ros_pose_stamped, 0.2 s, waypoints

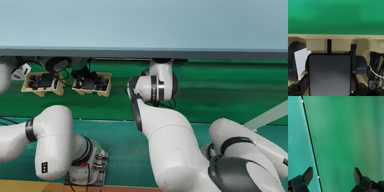R 279 -40 141, 0 0 -100, 99 -17 0, 82. L 407 385 101, -1 -1 -100, -6 -100 1, 81. Camera -106 -1 931, 46 4 -89, 4 -100 -3
right_pose: {position: {x: 0.2793, y: -0.0396, z: 0.1413}, orientation: {x: 0.766, y: 0.643, z: 0.000, w: 0.001}}
right_gripper: {position: 0.0818}
left_pose: {position: {x: 0.4067, y: 0.3851, z: 0.1007}, orientation: {x: 1.000, y: -0.030, z: -0.004, w: 0.004}}
left_gripper: {position: 0.0812}

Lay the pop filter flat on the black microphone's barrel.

right_pose: {position: {x: 0.2793, y: -0.0396, z: 0.1413}, orientation: {x: 0.766, y: 0.643, z: 0.000, w: 0.002}}
right_gripper: {position: 0.0817}
left_pose: {position: {x: 0.4078, y: 0.3844, z: 0.0949}, orientation: {x: 1.000, y: -0.028, z: -0.002, w: 0.003}}
left_gripper: {position: 0.0414}
